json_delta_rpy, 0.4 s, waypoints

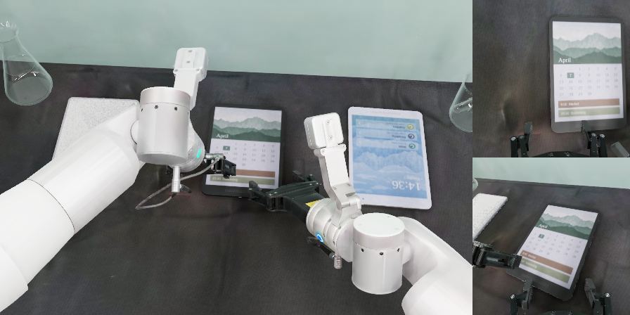R 590 -70 47, 72 43 -54, 38 -90 -21, 70. L 611 49 48, 36 -12 -93, -6 -99 10, 69. Camera 107 -13 840, 56 1 -83, 2 -100 0

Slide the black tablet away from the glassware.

{"right": {"position": {"x": -0.1, "y": 0.0, "z": 0.0}, "rotation": {"roll": 0.1, "pitch": 0.0, "yaw": 0.0}}, "left": {"position": {"x": 0.2, "y": -11.2, "z": -2.7}, "rotation": {"roll": -3.5, "pitch": 2.6, "yaw": 0.4}, "grip": 1.00}}
